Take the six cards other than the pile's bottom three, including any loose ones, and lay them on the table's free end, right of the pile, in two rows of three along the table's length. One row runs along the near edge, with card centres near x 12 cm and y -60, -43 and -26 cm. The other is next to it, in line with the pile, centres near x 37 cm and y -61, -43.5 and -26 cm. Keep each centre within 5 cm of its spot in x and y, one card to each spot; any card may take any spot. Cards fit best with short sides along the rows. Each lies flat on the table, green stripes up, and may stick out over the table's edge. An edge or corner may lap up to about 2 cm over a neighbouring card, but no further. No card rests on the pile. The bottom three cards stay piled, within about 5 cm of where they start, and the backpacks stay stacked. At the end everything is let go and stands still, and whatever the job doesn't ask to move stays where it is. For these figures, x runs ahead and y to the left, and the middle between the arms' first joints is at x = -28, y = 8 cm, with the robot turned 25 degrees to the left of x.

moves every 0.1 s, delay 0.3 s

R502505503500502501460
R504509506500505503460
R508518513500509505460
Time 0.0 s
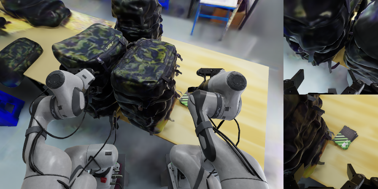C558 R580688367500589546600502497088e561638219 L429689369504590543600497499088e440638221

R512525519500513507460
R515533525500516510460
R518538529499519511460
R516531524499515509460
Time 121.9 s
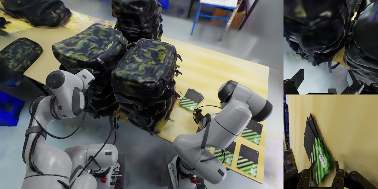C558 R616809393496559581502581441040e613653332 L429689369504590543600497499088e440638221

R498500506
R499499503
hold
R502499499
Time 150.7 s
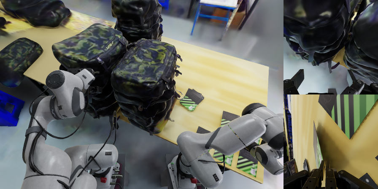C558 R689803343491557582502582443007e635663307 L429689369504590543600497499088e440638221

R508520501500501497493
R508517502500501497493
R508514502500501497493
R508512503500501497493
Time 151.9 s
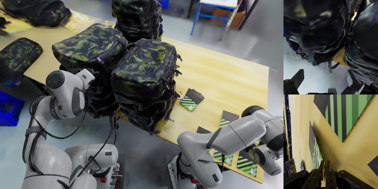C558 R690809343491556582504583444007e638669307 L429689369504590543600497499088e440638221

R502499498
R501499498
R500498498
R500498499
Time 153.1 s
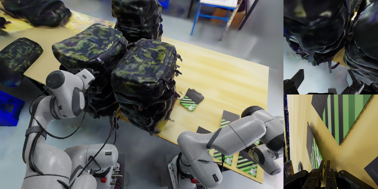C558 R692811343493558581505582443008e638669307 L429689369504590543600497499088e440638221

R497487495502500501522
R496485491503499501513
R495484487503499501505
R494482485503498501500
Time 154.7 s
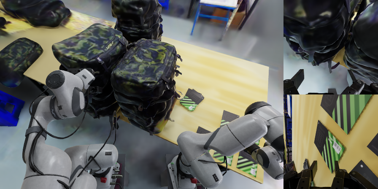C558 R686796336496559580503581441040e632654305 L429689369504590543600497499088e440638221

R464490527
R464490529502502499500
R461490532503502499500
R467490527503501499500
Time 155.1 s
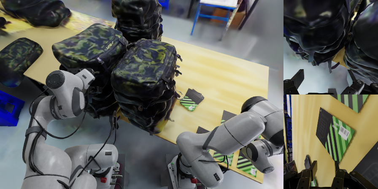C558 R674797344497559581500581441040e628650308 L429689369504590543600497499088e440638221

R465490528502501499500
R465490529502502499500
R461491532502502499500
R468490527503501499500
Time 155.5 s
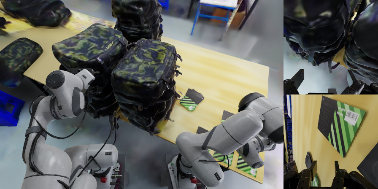C558 R664798351499559581499581441040e625647311 L429689369504590543600497499088e440638221

R467491527503501499500
R467491528503502498500
R463492531502502498500
R469491526
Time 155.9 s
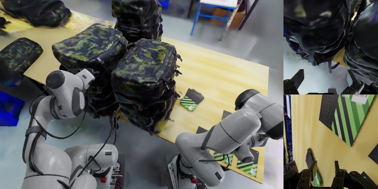C558 R653798358501559581497581441040e621645314 L429689369504590543600497499088e440638221

R468491528502501499500
R468491529502502498500
R464491532503502498500
R471491526502501498500
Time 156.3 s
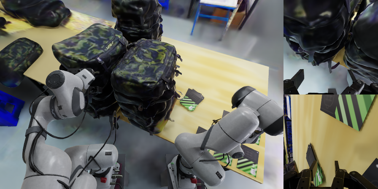C558 R644799364503559581496581441040e618644317 L429689369504590543600497499088e440638221

R470492527502501499500
R470492528502502498500
R466492531502502498500
R472492526502501498500
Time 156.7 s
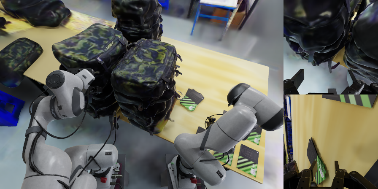C558 R634800371505559580494581441040e615643321 L429689369504590543600497499088e440638221

R471492527502501498500
R471492528503502498500
R468492531503502498500
R474492525502501498500
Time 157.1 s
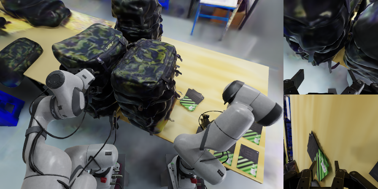C558 R624800378507559580492580441040e611643325 L429689369504590543600497499088e440638221

R474496527502501498500
R476500528502502497500
R483500524502501497500
R486508523502500498500
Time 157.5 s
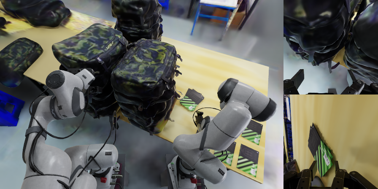C558 R615800384509559580491580441040e607643329 L429689369504590543600497499088e440638221

R493514521502500498500e507519512
R499515519502500498500e511520509
R503518518502500498500
R506518517502501498500
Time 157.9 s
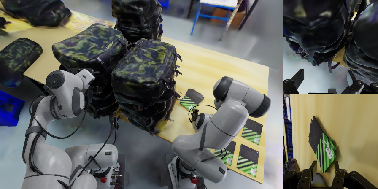C558 R608801390510559580490580441040e604644332 L429689369504590543600497499088e440638221

R508517515502501498500
R507515515503501498500
R506513514503500498500e515519502
R506512513503500497500e516518500
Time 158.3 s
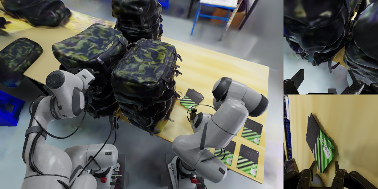C558 R606805392510559580490580441040e606648334 L429689369504590543600497499088e440638221

R507509511503500497500
R507509510503501498500
R507509510503501498500
R505506510503500498500
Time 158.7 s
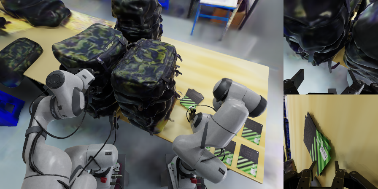C558 R606809394510559580491580441040e608652336 L429689369504590543600497499088e440638221

R505504510503500498500
R505501510503500498500
R505500510503500498500
R504499509503500498500
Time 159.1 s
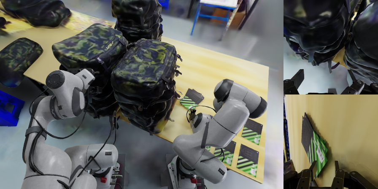C558 R607811394510560580490580441040e610654336 L429689369504590543600497499088e440638221

R504499509503500498500
R504500507503500498500
R503500505
R502500503
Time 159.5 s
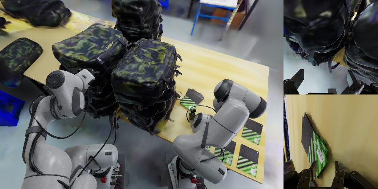C558 R607811395510559580490581441040e610655336 L429689369504590543600497499088e440638221

hold
hold
hold
hold
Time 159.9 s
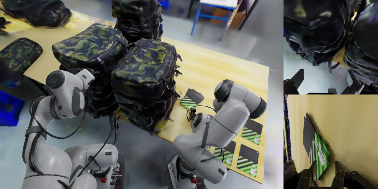C558 R608812396511558581492582443040e611656336 L429689369504590543600497499088e440638221

hold
R500500502
R500501504499501500500
R501502506
R501503507
R501504507e506504498
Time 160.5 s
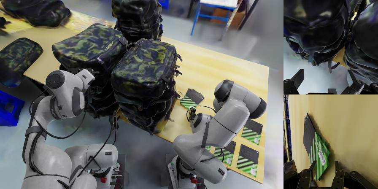C558 R608811397512557581492582444040e611656336 L429689369504590543600497499088e440638221

R501504507e507505497
R502505507
R503506505
R502506503
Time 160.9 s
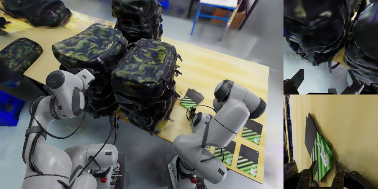C558 R608811399512556582491583445040e611657336 L429689369504590543600497499088e440638221

R501505501
R500505500
R500505499
R500505498
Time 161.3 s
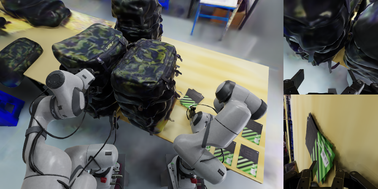C558 R609811401513555582491583445040e613657336 L429689369504590543600497499088e440638221

R500504498
R500503499
R500503499
R500503499
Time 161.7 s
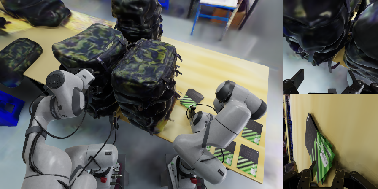C558 R609812401512556582491583445040e613658336 L429689369504590543600497499088e440638221

R500503498
R500503498
R500503498
R500503498
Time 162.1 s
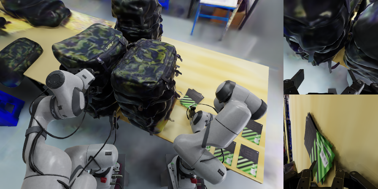C558 R609812401512557581491582444040e613657336 L429689369504590543600497499088e440638221

R500503498
R500503498
R500503498
R500502497499501500460
R499501496499501500460
R503499493500498500463
R506496493501496500472e507496490
R516491491501491500481
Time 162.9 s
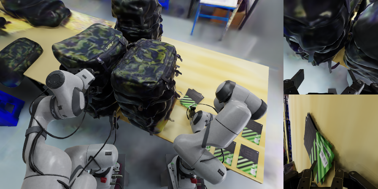C558 R609812401513557581491582443033e613657335 L429689369504590543600497499088e440638221

R525487489501487500490
R532477490501484500493
R535469493501483501493
R528456500501486501493
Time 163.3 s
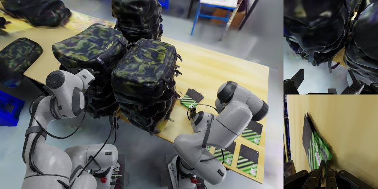C558 R610812400509558581494581442008e614657334 L429689369504590543600497499088e440638221

R519446506501489501493
R506435513500493502493
R496427518500495502494
R489421515500496503495
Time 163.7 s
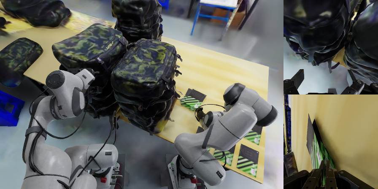C558 R621806398498558582503582442006e617652327 L429689369504590543600497499088e440638221

R485417509501496503495
R485437500501497503496
R486458494500498502497e467467485
R486478491500498503497e478480492
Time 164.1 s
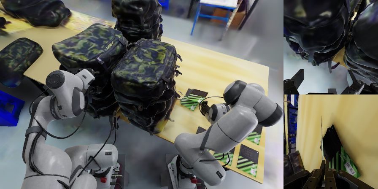C558 R625789405496558581505582442004e611641323 L429689369504590543600497499088e440638221

R486490492500498503497
R488494494501498503497
R490494495501498503497
R492492497502498502497
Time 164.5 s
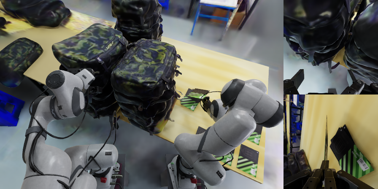C558 R624778405496558581506581442003e603632318 L429689369504590543600497499088e440638221

R495490500
R497492501
R498495501
hold
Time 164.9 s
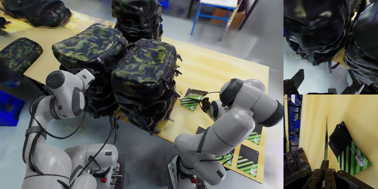C558 R622778404493559581505581442003e602631318 L429689369504590543600497499088e440638221

hold
R501502500
R501502501
R501502501
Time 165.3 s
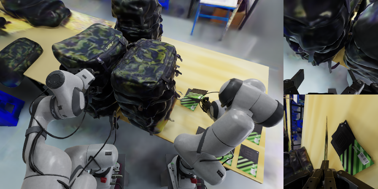C558 R621776404493557582505582443003e600630318 L429689369504590543600497499088e440638221

R501502501
R501502501
R501502501
R501502501
R501502501
R506502494
R511501488
R520501477500499500498
R526499468500498501498
R523498471
R523497469
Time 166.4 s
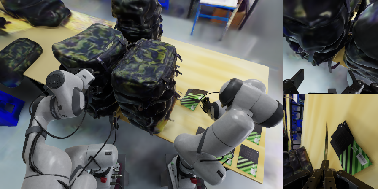C558 R623776402492557581506582443003e601630317 L429689369504590543600497499088e440638221

R522496467501499501498
R523494464500497501498
R518494472
R520492471
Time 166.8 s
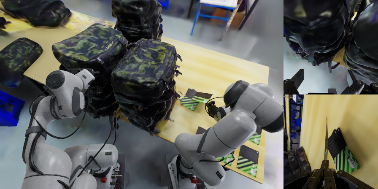C558 R632777393490558581507582443003e605630313 L429689369504590543600497499088e440638221

R521491471501499500498
R525491467501498500498
R521491473
R523496472501499501498
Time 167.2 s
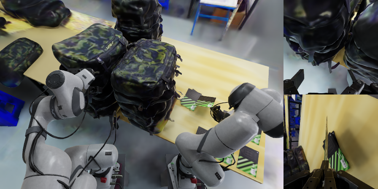C558 R638777384488558580509581442003e607630310 L429689369504590543600497499088e440638221

R524502472501498501498
R520503479
R517518484
R513533489
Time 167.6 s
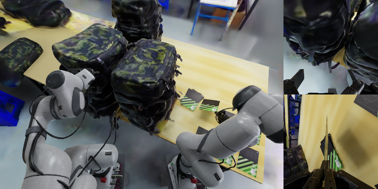C558 R645776375486558580510581443003e609630306 L429689369504590543600497499088e440638221

R508531495
R507538494
R508541492
R508532493
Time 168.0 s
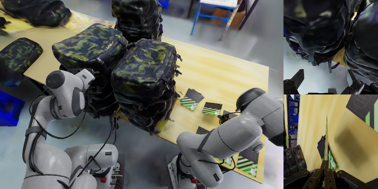C558 R649780369485559580510581442003e613632305 L429689369504590543600497499088e440638221

R509537490
R509541489e525534508
R508536492e521529508
R507537494
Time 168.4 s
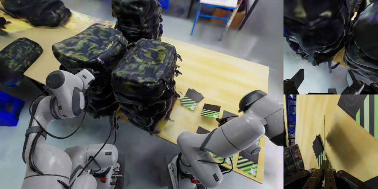C558 R649789366483558580509582443003e620639307 L429689369504590543600497499088e440638221

R507536496
R507534498
R507528499
R507525499
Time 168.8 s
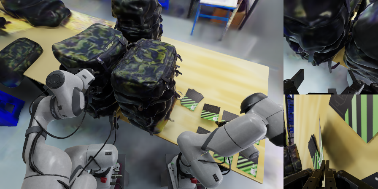C558 R650797363483557580509582444004e625645308 L429689369504590543600497499088e440638221

R507522499501502497496
R508520500501502497495
R508519500501502498495
R508519499
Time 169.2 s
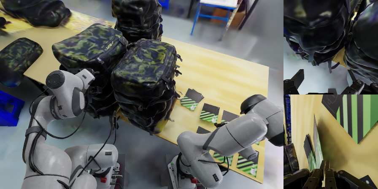C558 R650803362482557580510582443005e628650309 L429689369504590543600497499088e440638221

R508519499
R508518499500502498495
R507515500500502498495
R507512500500502497495
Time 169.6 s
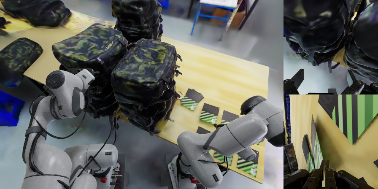C558 R650806361482557580510582444005e630654309 L429689369504590543600497499088e440638221

R507509501500502497495
R507508501500502497495
R507507501500502498495
R507507501500502498495
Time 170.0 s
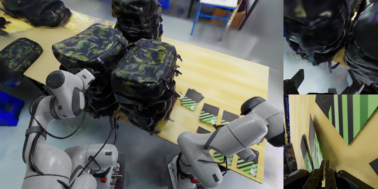C558 R650808361482557580510582444005e631655310 L429689369504590543600497499088e440638221

R507506501
R506505501
R504503501
R502501500
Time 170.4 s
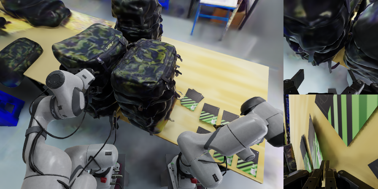C558 R650809361483557580510582444005e631656310 L429689369504590543600497499088e440638221

hold
hold
hold
R500497498500500500535
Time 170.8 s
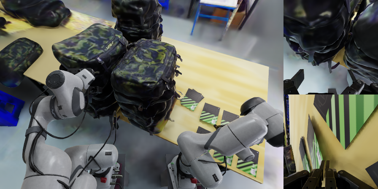C558 R652810361484557581510582444006e632657310 L429689369504590543600497499088e440638221

R500495495500500500535
R501493493500500500533
R500491492500500500524
R499490488500499500516
R499488484500499500507
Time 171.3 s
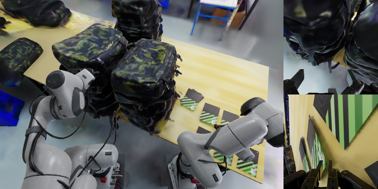C558 R652810361485557581510582444020e632657310 L429689369504590543600497499088e440638221

R498485481
R496482479
R494472481
R492462484501497501500
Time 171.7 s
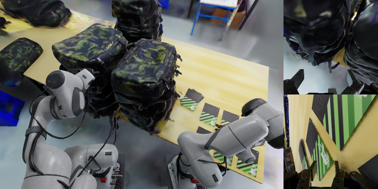C558 R655810357487558581509582443040e632657308 L429689369504590543600497499088e440638221

R491447486502497501500
R490434487502497502500
R490422484502498502500
R489414481502498503500
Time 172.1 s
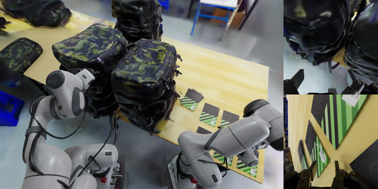C558 R656808352487559580511581442040e631654305 L429689369504590543600497499088e440638221

R487431485502499503500
R485433485502499503500
R482435484503499504500
R482439485503498504500
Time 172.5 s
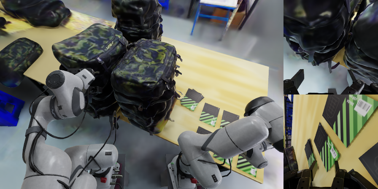C558 R659791348487559579512580442040e624642301 L429689369504590543600497499088e440638221

R483442485503498504500
R483456491502499503500
R483469496502499504500
R481480500502498504500
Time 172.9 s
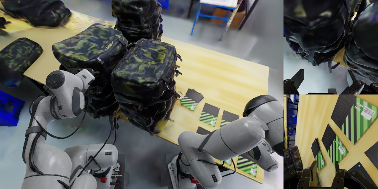C558 R659777343488559580512581442040e615631296 L429689369504590543600497499088e440638221

R482487500502497504500
R483490500502497504500
R484490500502498504500
R488490500502499503500
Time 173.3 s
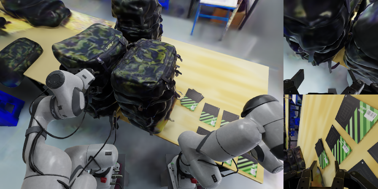C558 R659770341488559580512581442040e610626293 L429689369504590543600497499088e440638221

R492491500
R496494500
R499497500
hold
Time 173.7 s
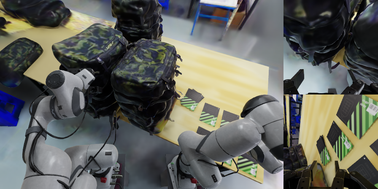C558 R656769341485557580510582443040e609625293 L429689369504590543600497499088e440638221

hold
R501502501
R501502501
R501502501
